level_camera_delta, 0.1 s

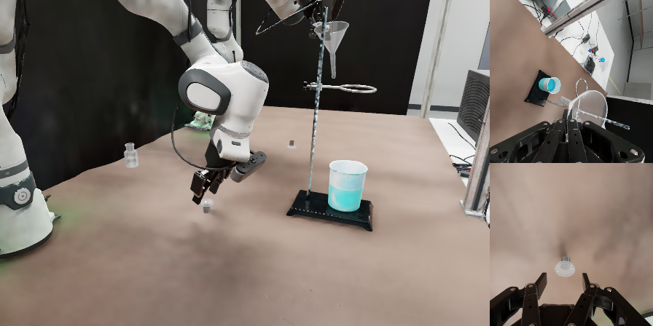R -103 379 758, -36 91 21, -52 -1 -86, 64. L 221 -3 946, 14 66 -74, 9 -75 -65, 3. Camera 430, 0 36 93, 100 0 0

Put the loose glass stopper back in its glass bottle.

R499497499500501500501 L533481440498486502497
